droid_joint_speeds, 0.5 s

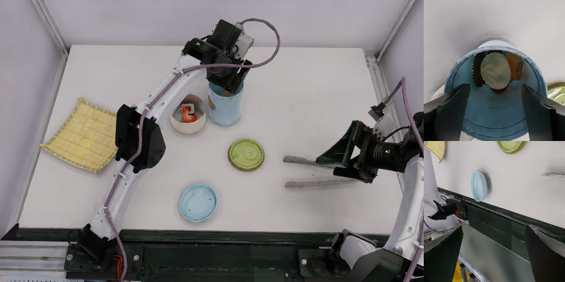R joints -25 61 64 -82 -50 -7, 177 -248 240, 46 63 -62, -1 -70 -72, 71. L joints -34 140 143 -56 0 0, 485 -17 149, 50 -33 -80, -55 -84 0, 60. Camera -175 13 945, 50 2 -87, 2 -100 0

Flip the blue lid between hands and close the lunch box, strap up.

[0.00, 0.00, 0.00, 0.00, 0.00, 0.00, 0.18, 0.00, -0.15, -0.22, 0.16, 0.02, 0.01, 0.31]
